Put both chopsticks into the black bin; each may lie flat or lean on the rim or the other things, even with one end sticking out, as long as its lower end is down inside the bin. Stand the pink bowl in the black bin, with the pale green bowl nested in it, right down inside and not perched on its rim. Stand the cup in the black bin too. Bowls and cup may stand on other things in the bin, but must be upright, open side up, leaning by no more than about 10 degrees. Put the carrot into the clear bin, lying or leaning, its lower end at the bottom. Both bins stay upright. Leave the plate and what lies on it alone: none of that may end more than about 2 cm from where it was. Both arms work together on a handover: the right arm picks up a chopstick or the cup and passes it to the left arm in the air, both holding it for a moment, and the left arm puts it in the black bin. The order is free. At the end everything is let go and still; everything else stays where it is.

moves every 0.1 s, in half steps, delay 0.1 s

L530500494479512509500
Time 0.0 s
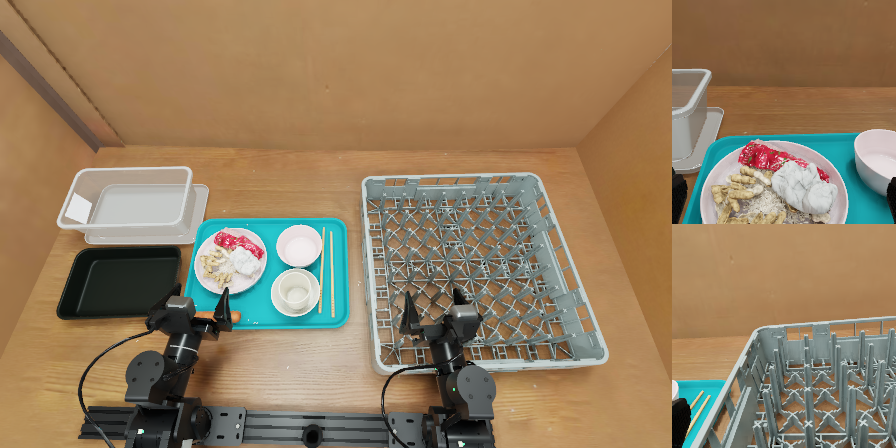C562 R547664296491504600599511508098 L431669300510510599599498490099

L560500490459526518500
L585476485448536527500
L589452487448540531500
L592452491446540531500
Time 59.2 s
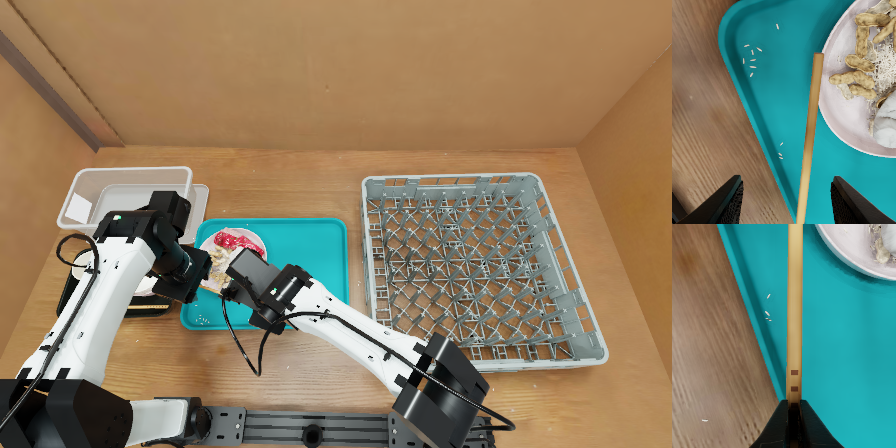C562 R463683292470595512532499595006 L427674300502600495530504595044

R485494491498494502495 L502490498506500504500
R485494491498494502495 L500494500
R485494491498494502495
R485494491498494502495
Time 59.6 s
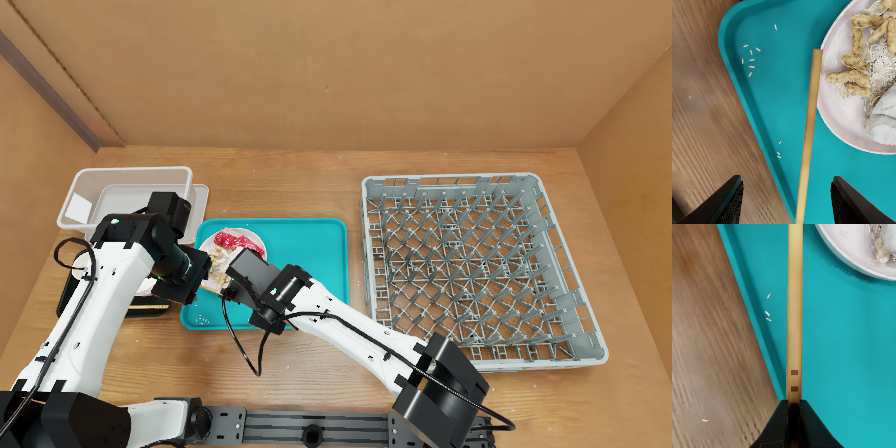C562 R463683292470595512532499595006 L428673300501600498529502596044

R485494491498494502495
R485492491498494502495
R488494493498494502495
R492498494
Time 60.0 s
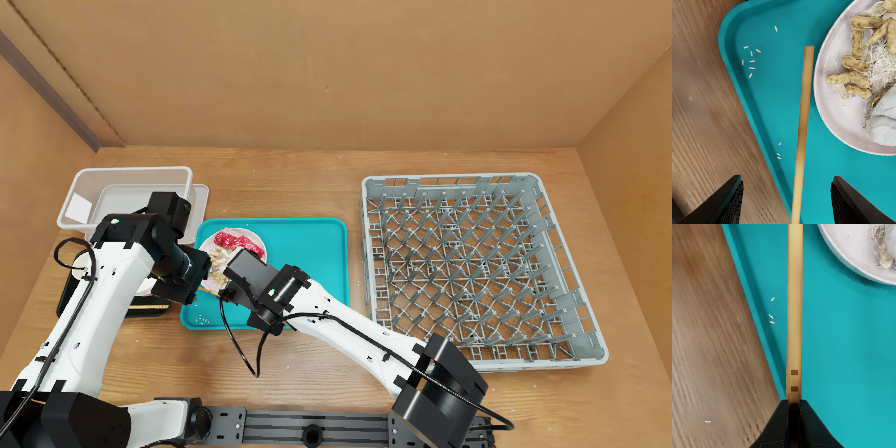C562 R462682291469595511531499595006 L428673300501600498529502596044

R494500496
R496500496
R496500496
R496498496
R496498496
R496498498
R496498496
R496498496 L508522504
R496498498 L518542507
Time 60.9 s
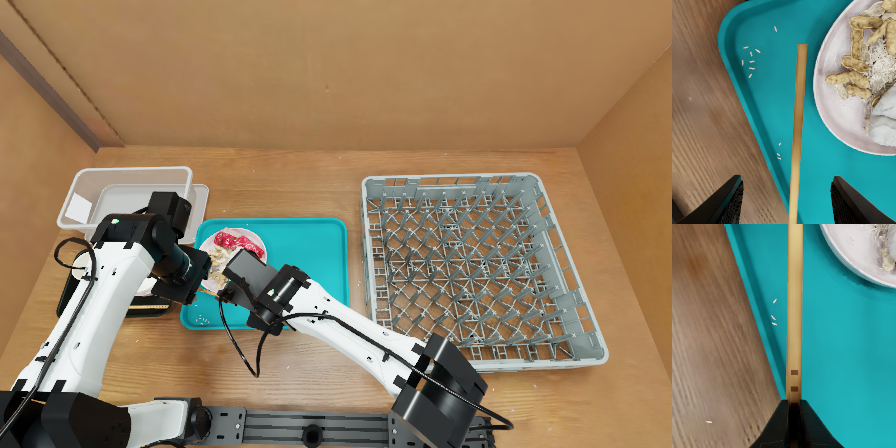C562 R462682291469594511530499595006 L428673300500600499530501596044

R496498498 L516558501
R496498498 L510564495494498498500
R496498496 L502556494492498498500
R496498496 L502548492492500498500
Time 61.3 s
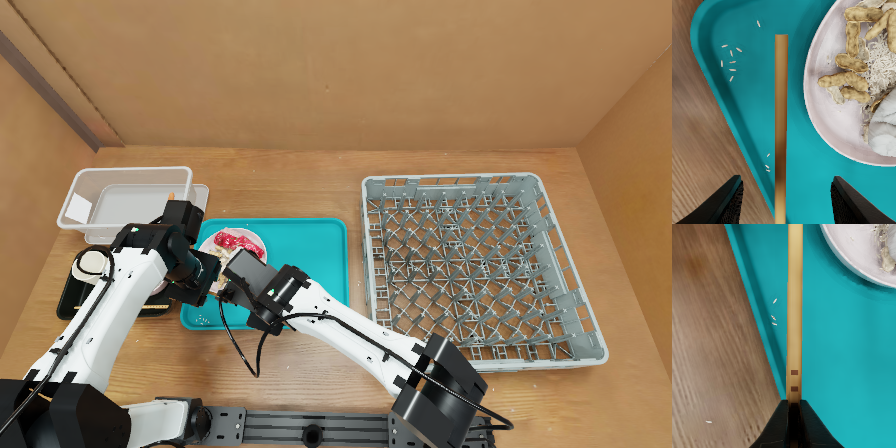C562 R462682291469594511530499595006 L430681301500600501530499595044

R496500498 L502532496494500498500
R496500498 L502522494494500500500
R496500498 L502514496494500500460
R496498498 L502512496494500498460
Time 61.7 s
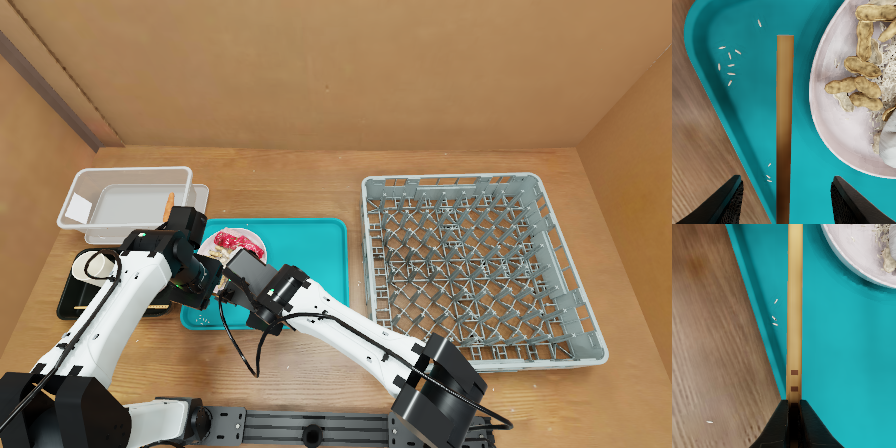C562 R462682291469594511530499595006 L430685301500600500530500595032

R496498498 L500510498494500498479
R496498496 L500510498494500498495
R496498496 L500510500
R496498496 L500510500
R496498496 L500510500
R496498496 L500510498
R496498496 L500510500
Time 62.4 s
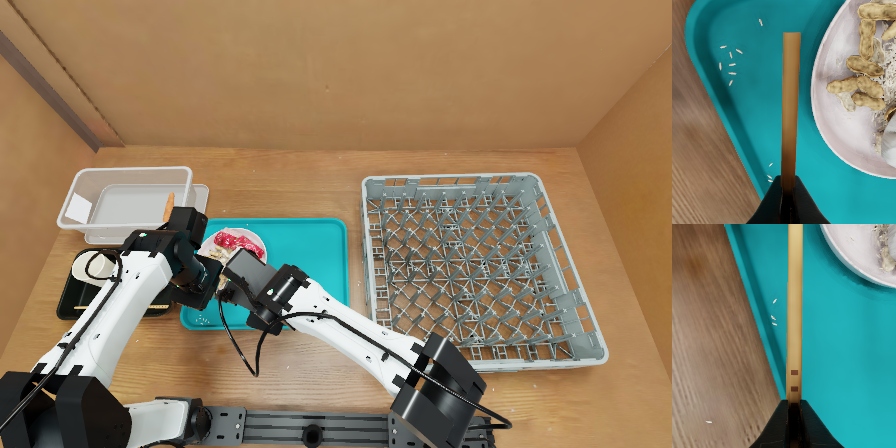C562 R462682291469595511530499595006 L430685301500600500530500595004

R496498496 L502508500
R496496498 L502508500
R498496498 L500506500
R496496498 L500506500
R496496498 L500506500
R496496498 L502506500
R496496498 L502506500
R496496498 L502504500
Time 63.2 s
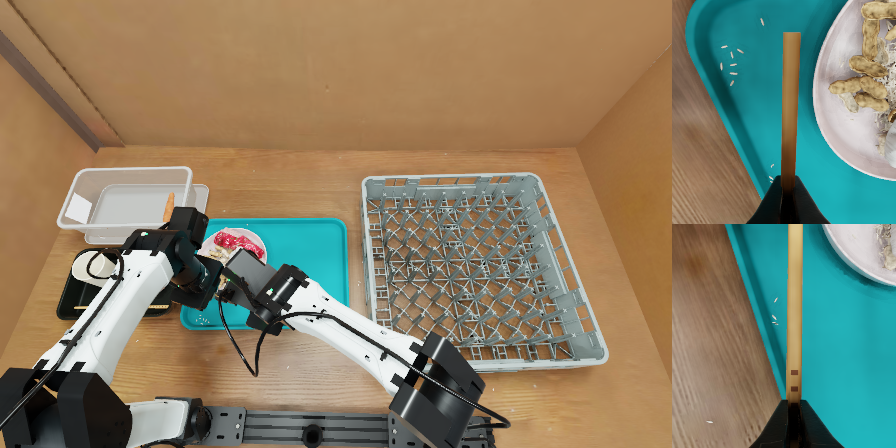C562 R462682291470595510530499595006 L430686300500600499530501595004

R498494498 L500504500
R498494498 L502504500
R498494498 L502504500
R498494498 L502504500
R498494498 L502504500
R498496498 L502504500
R498496498
R498496498
R496496500
R496494500
R496494500
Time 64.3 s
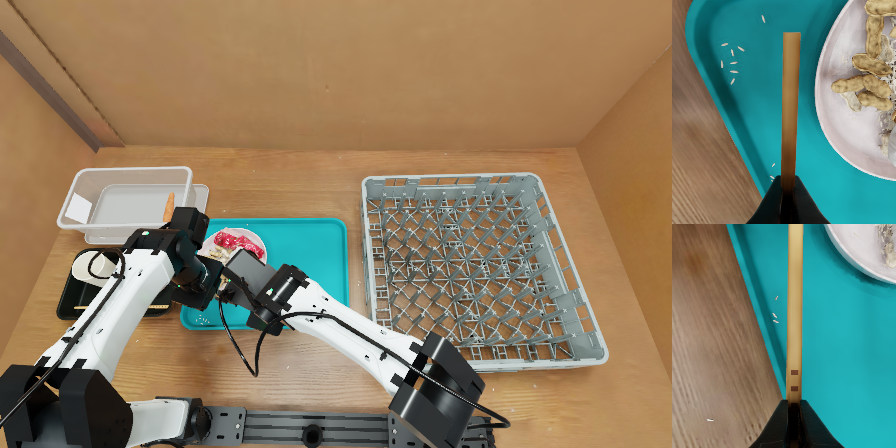C562 R462683291470595510530500595006 L430686300501600497530502595004

R496494500
R496494500
R496494500500498504525
R496494500500498504525
R498496502500500502516
R506500508502506498500 L500494502
R509500512504508498500 L500494502
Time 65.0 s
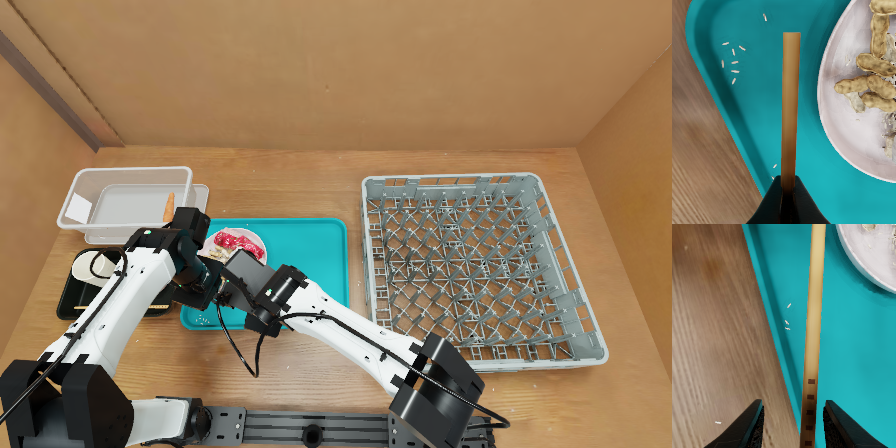C562 R460682289467594507526502597029 L430687300501600496530503595004

R511502511504508496500 L500494502
R524496507504508496500 L475492510
R536488504504508496500 L449490517
R554478501504510496540 L407488520506496502496
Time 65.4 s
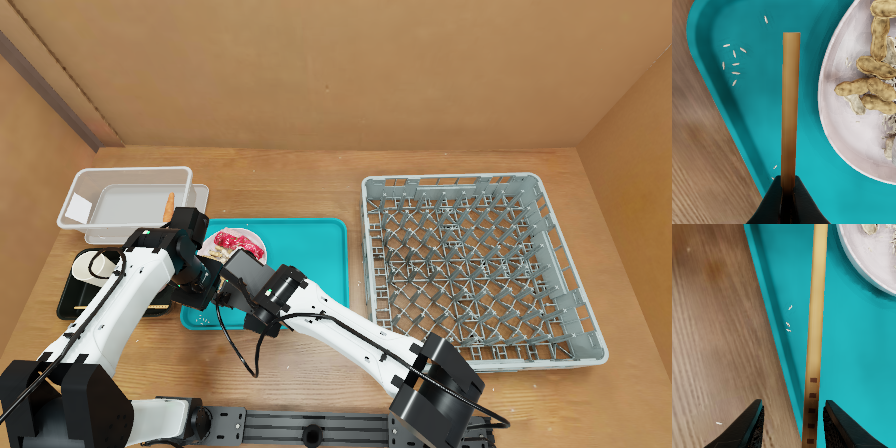C562 R460682289467594507526502597029 L430687300501600496530503595004

R574474496502512496540 L381490521506496502496
R592484495502522496540 L356496510508494500496
R604492502502534498530 L344500507510494499496
R607500506502540498518 L338502504510494499496
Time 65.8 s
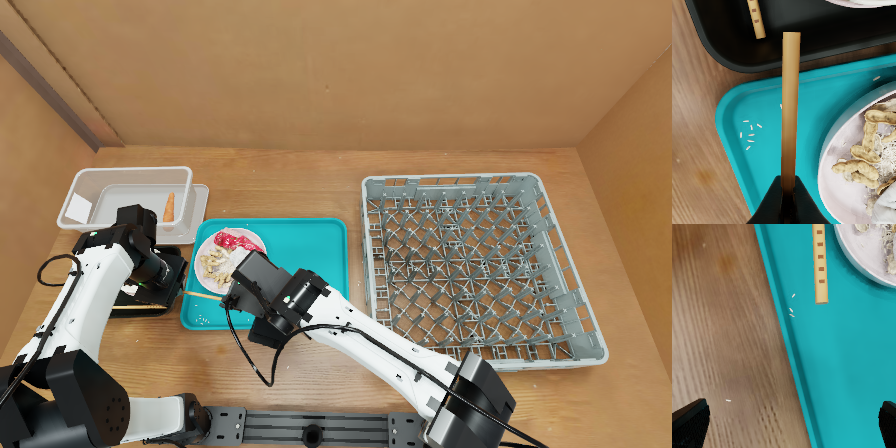C562 R467674286463593509526501596087 L408686302502600500519500598004

R599500510502542500500 L340502503510496499496
R591504513502542500500 L340502503512496499496
R587508513502542498500 L338502504514496499496
R579512513502538496500 L340510505514494499496
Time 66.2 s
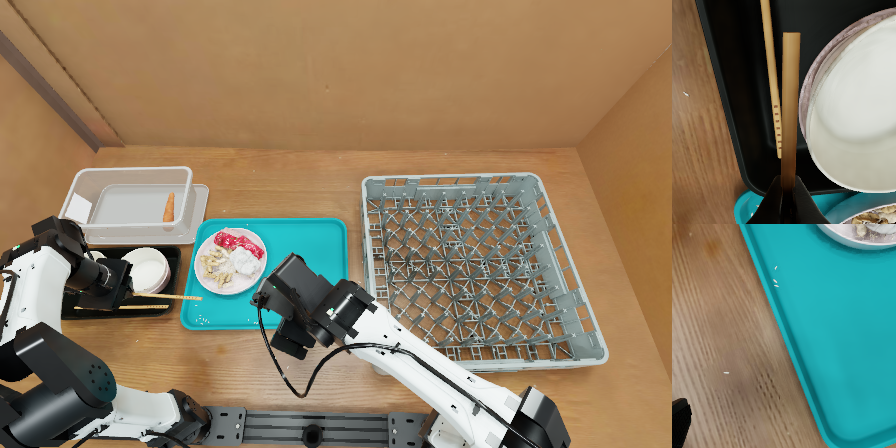C562 R478671285460590515538501593098 L380687301502600505508495600004

R573514514500536496500 L342518505514492499496
R565516514500532494500 L390552504510498499496
R559520513500530494500 L432582504508502500496
R547522511500526492500 L476592501502506498496
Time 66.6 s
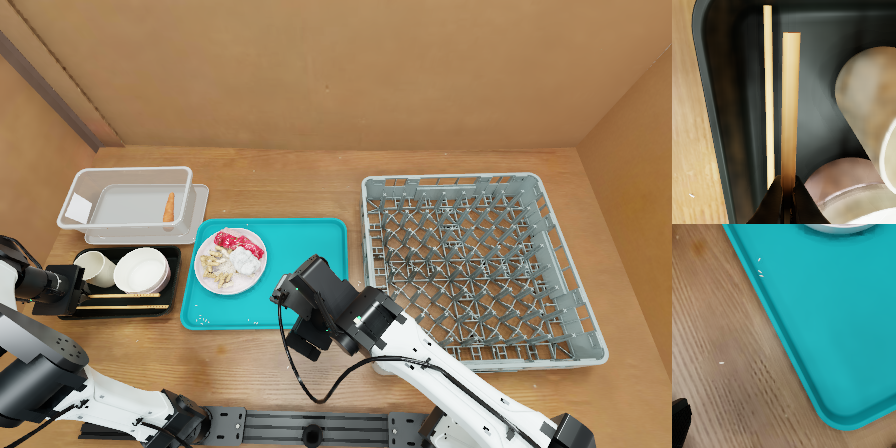C562 R485669285459589519546502589098 L356692302500599512500488599004

R541524512500524492500 L504598492498506492496
R535526514499522490500 L511586485496504492496
R535526514499520490500 L511570485496502492496
R535524514499520490500 L509546485496502494496
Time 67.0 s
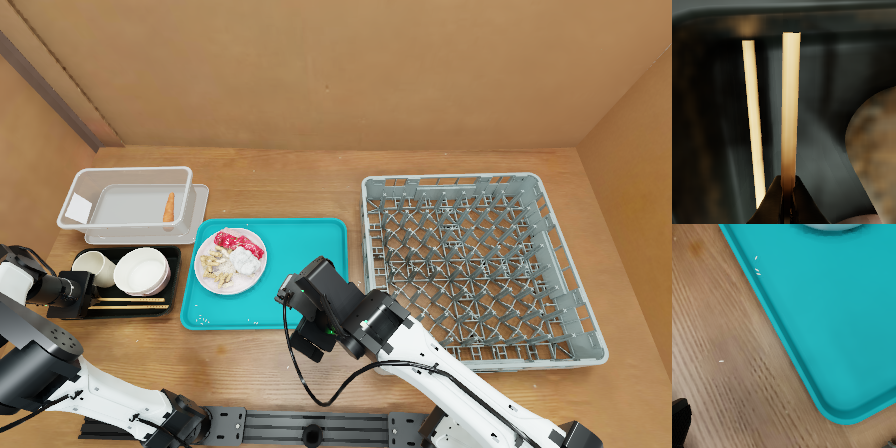C562 R486668285458589520548502588098 L354705303499599514502486599004

R535526514499520490500 L507530488496502494496
R533524514499520490500 L507520488
R533524514499520490500 L505518490
R533524514499520490500 L505518490498500496514
